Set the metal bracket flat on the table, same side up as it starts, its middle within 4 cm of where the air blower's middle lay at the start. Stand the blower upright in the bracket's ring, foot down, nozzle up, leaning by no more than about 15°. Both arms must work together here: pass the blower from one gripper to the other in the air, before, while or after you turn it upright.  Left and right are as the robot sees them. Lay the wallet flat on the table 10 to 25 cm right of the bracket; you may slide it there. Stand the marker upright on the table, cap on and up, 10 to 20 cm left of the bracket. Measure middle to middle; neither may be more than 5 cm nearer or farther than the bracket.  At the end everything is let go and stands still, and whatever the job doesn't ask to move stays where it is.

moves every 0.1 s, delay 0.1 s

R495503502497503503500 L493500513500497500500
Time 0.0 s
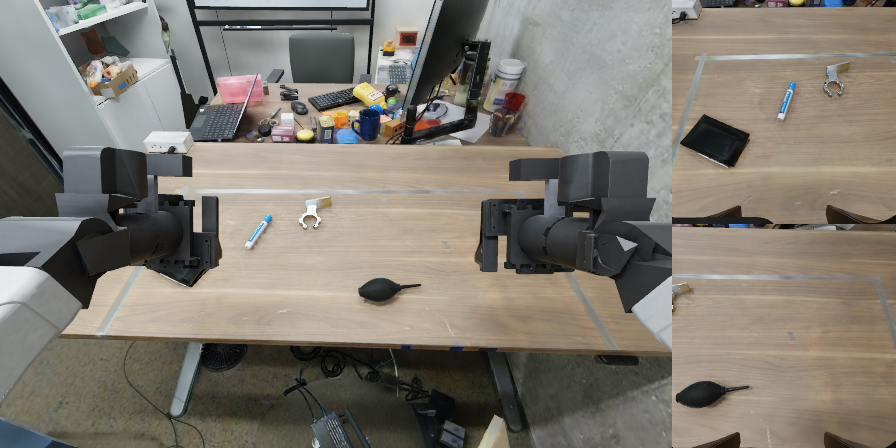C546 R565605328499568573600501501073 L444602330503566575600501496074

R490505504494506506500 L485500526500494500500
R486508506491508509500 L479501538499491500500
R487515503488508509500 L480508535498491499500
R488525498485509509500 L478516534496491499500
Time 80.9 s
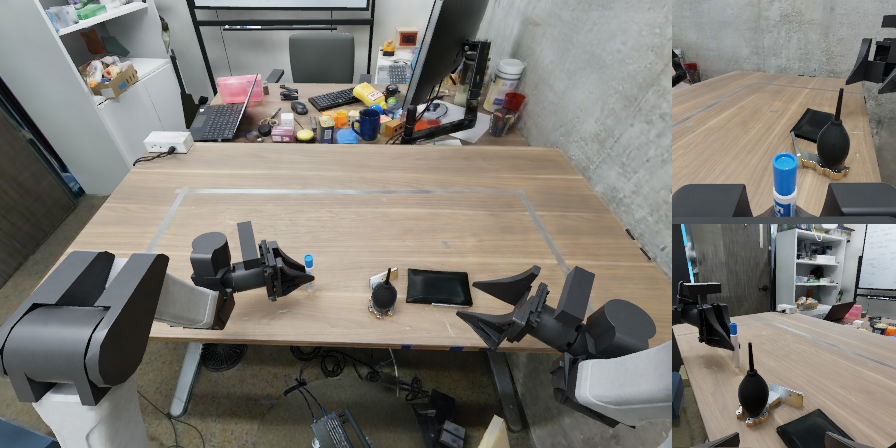C546 R559632325420500561561500580074 L488639345595508532532501405015

L501497500
L500497500
L500497500
L500498500
L500498500
L500498500
L500498500
L500498500
L500498500
L500498500
L500498500
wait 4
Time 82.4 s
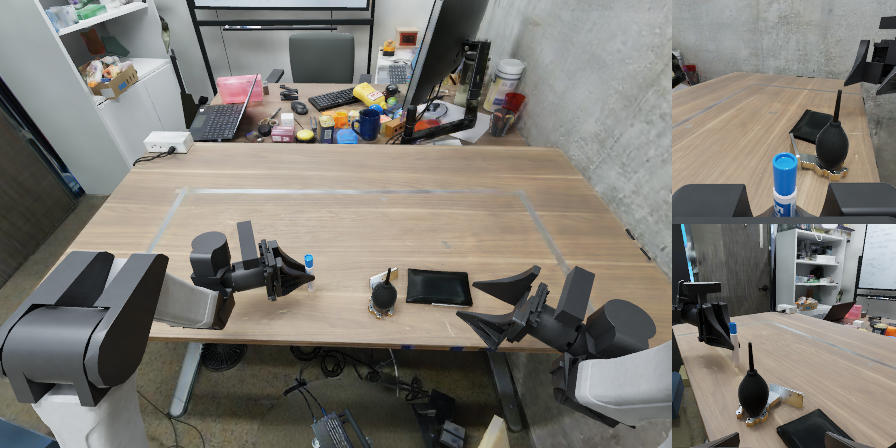C546 R559632325420500561561500580074 L488639345595508531531501405015

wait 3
L500504500
L500507500
L500509500
L500512500
L500514501
L501516501
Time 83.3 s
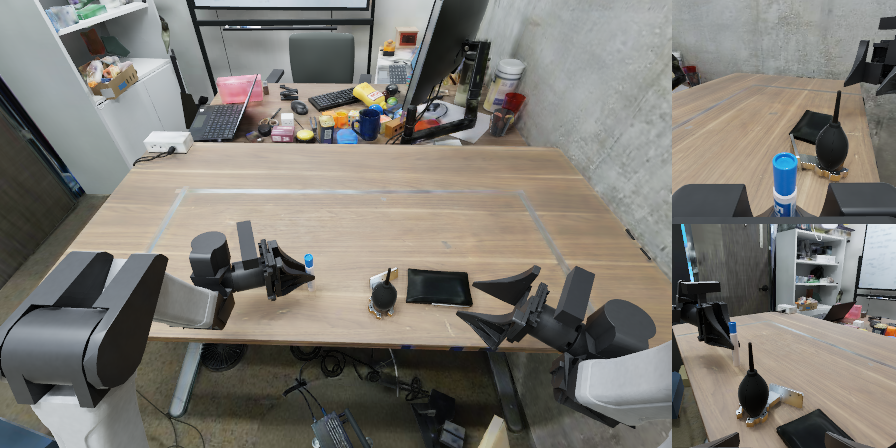C546 R559632325420500561561500580074 L488639345595508531531501405015

L501519501
L500523500
L500523500497500500490
L499523500
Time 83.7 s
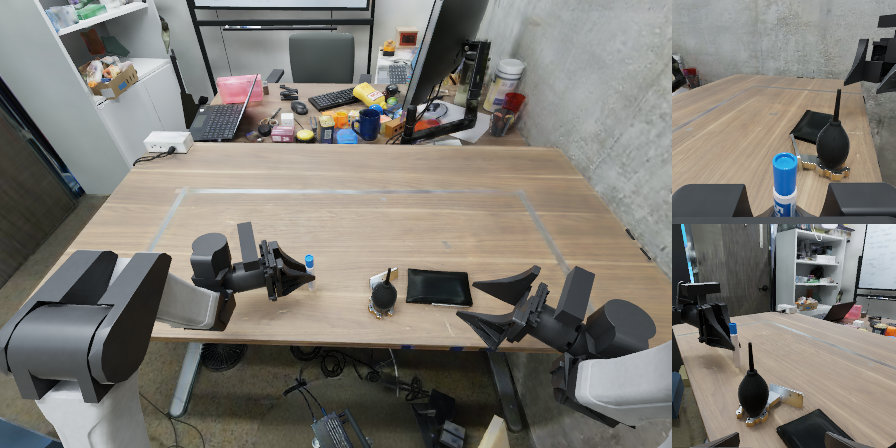C546 R559632325420500561561500580074 L489639345595507531531503405015

L499522500
L499521500
L499519500
L499517500
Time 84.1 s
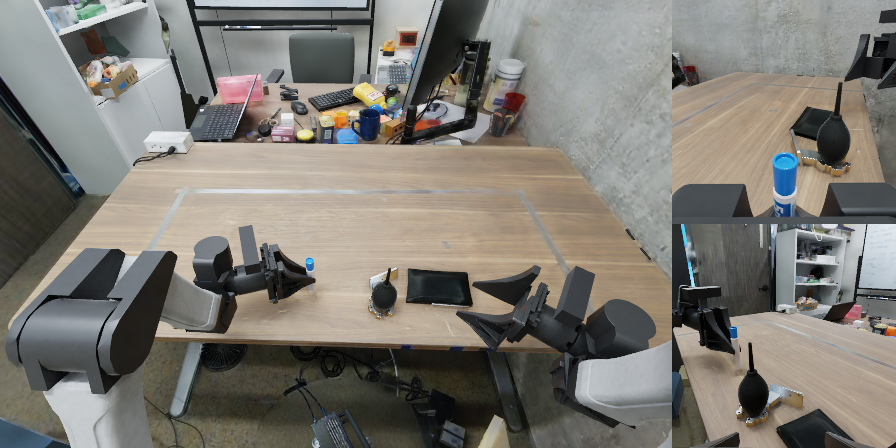C546 R559632325420500561561500580074 L489642345595507531531503405015

L499515500
L499515499
L499513499497500500532
L499508500498499500532
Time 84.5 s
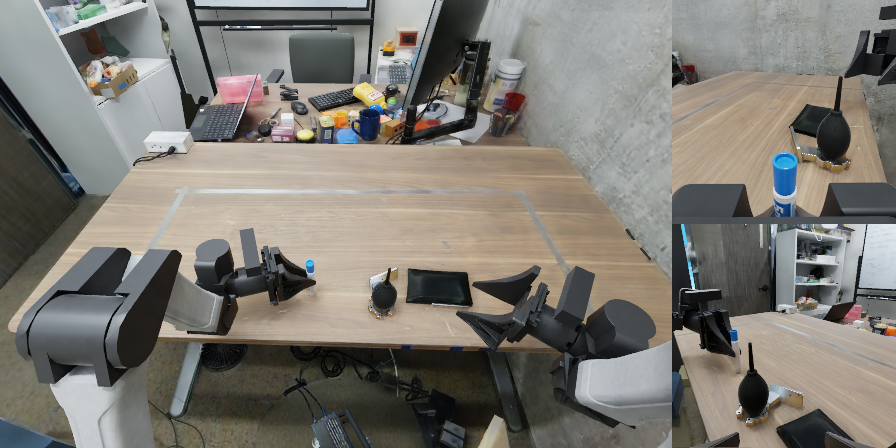C546 R559632325420500561561500580074 L489644345595507531531503405015

L499508500497499500529
L499504500498499500508
hold
L499498501
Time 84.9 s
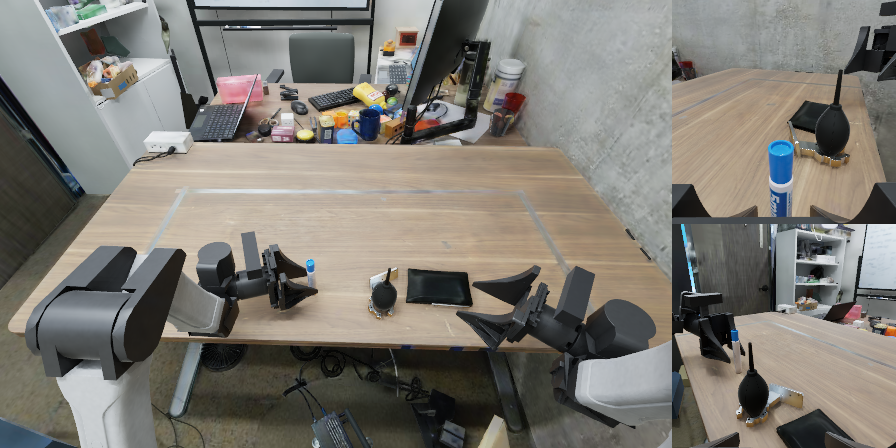C546 R559632325420500561561500580074 L489646344595507530530501405046

L499499501
hold
L497498500
L494497499
L492496498
L491495498
L489493498
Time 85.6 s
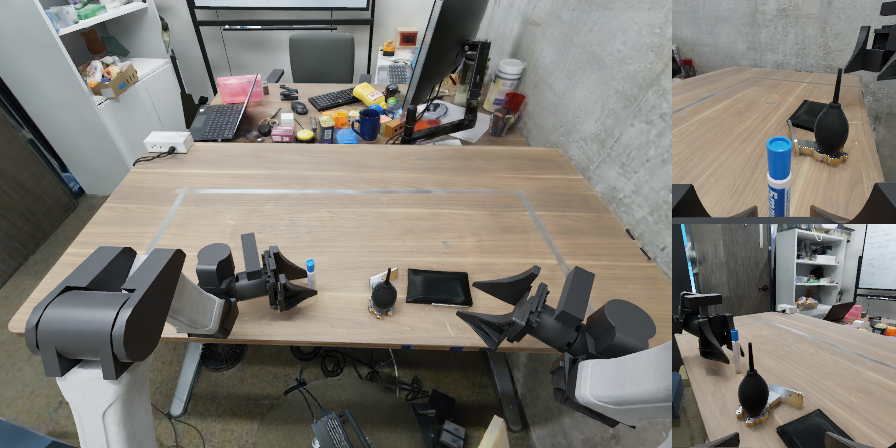C546 R559632325420500561561500580074 L488647344595508531531500405046

L489492497
L490490495
L491489494
L493488495503503500500
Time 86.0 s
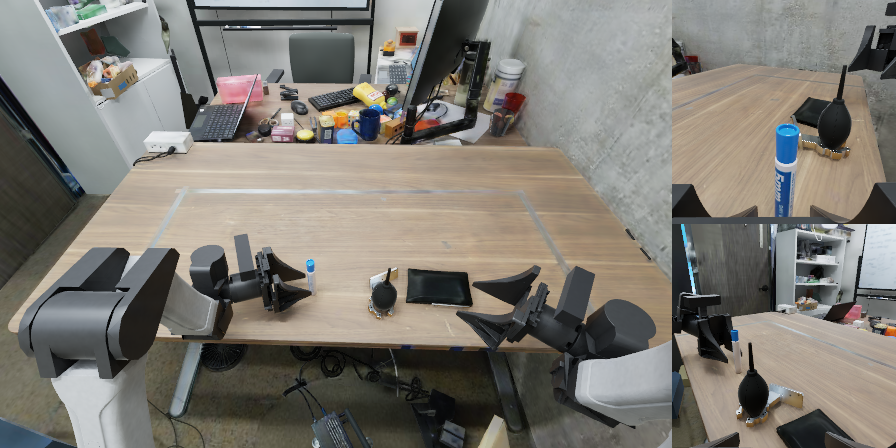C546 R559632325420500561561500580074 L485648344594508532533497406046

L493485496504503501500
L493484496504503501500
L492483495504502501500
L492483495504502500500
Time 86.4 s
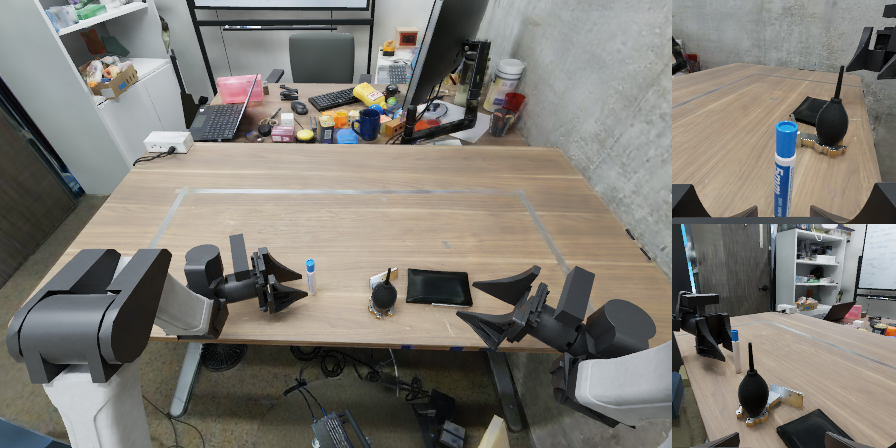C546 R559632325420500561561500580074 L483647343594509532532497405046

L492485494503502500500
L492485495503503500500
L491484495503503500500
L491483495504503500500
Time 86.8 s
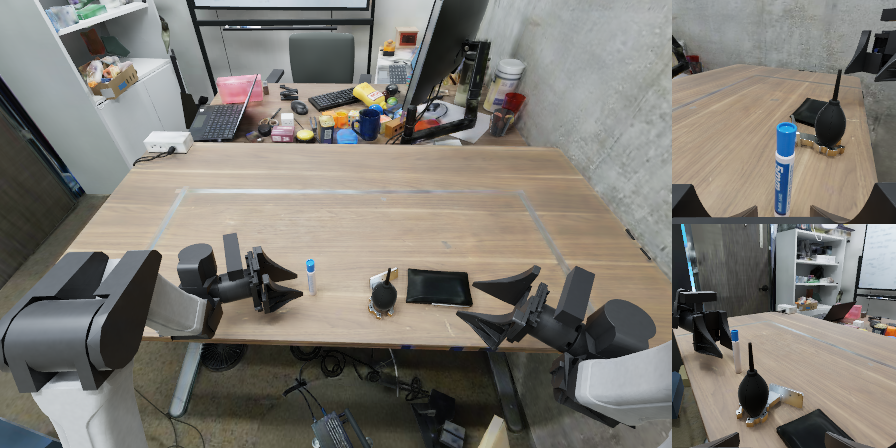C546 R559632325420500561561500580074 L481645342594508532533497405046

L492483495504502501500
L492483494504502501500
L493485494504503501500
L495488495503503500500
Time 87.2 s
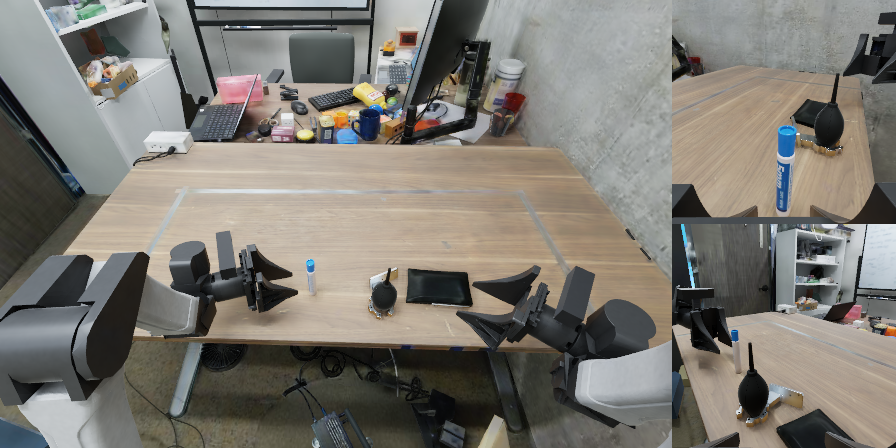C546 R559632325420500561561500580074 L478643342594508532533498405046

L497490496503503500500
L499490497503502500500
L499490497503502500500
L499490498503502500500
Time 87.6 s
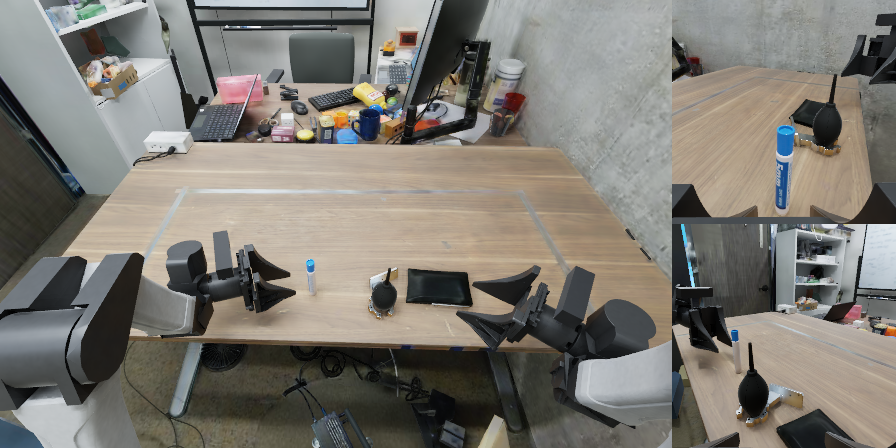C546 R559632325420500561561500580074 L477642341594508532532498405046

L499491498503502500500
L499493499
L500496499
L500499500
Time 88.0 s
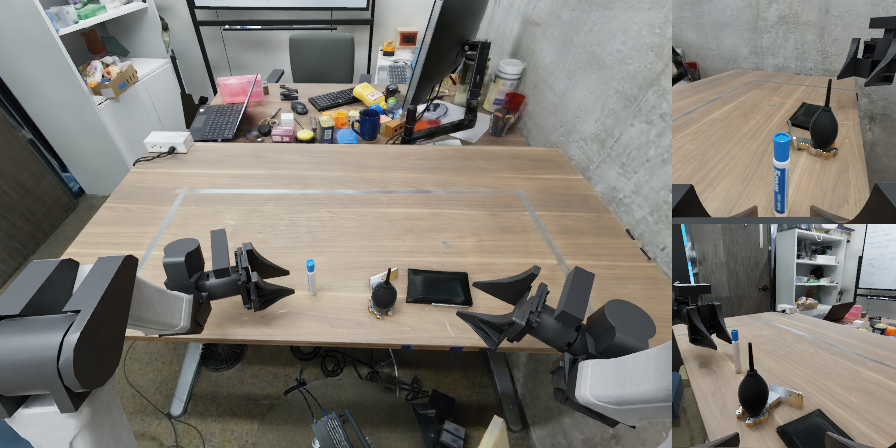C546 R559632325420500561561500580074 L477640341595508530530500405046

hold
hold
hold
hold
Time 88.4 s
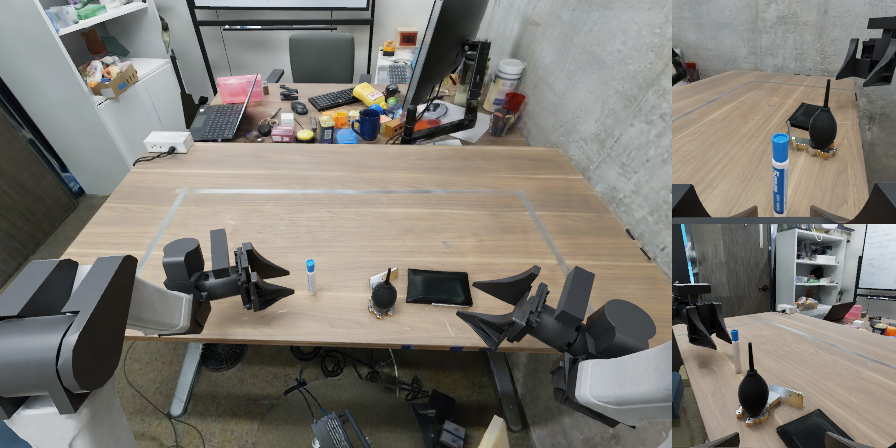C546 R559632325420500561561500580074 L477640340595508530530500405046

hold
hold
hold
hold
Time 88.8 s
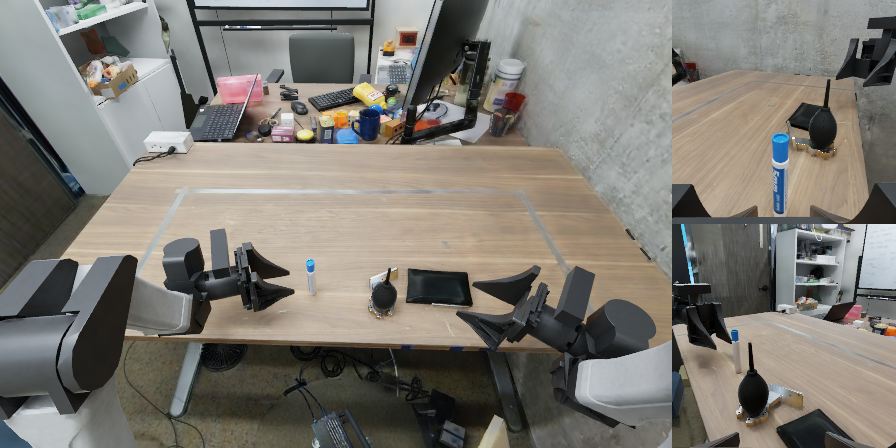C546 R559632325420500561561500580074 L477640340595508530530500405046

hold
hold
hold
hold
